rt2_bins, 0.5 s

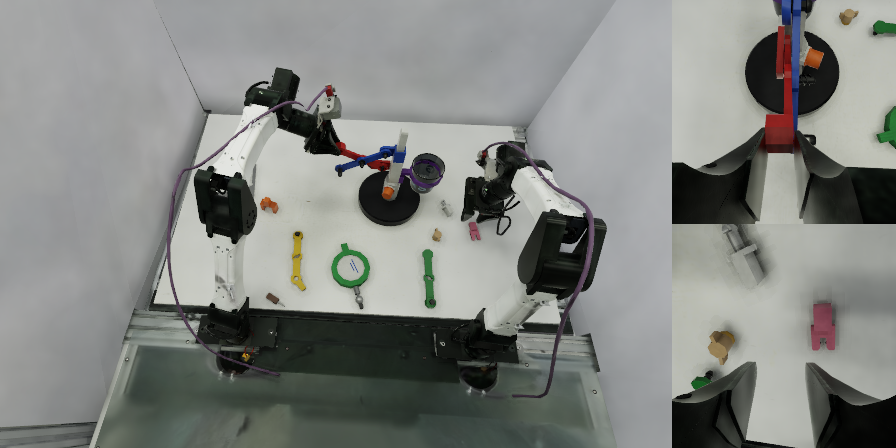R 338 -314 84, 25 14 -96, 1 -99 -14, 42. L 440 74 233, 3 -90 -43, -100 -3 -1, 20. Camera -159 42 930, 47 3 -88, 6 -100 0

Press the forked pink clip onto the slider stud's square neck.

0 137 118 119 117 149 142 143 128 128 128 128 128 128 255
